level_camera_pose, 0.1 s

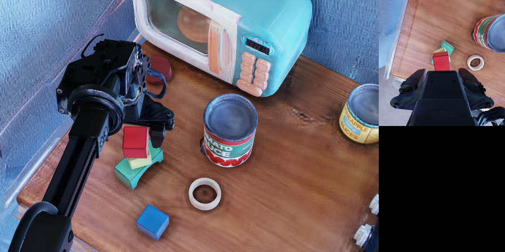R -67 657 323, 1 100 2, 99 0 -16, 51. Camera 781, 0 89 45, 100 0 0
R483664331501600502599500484051

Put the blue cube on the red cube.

R486665323500600502595501470052
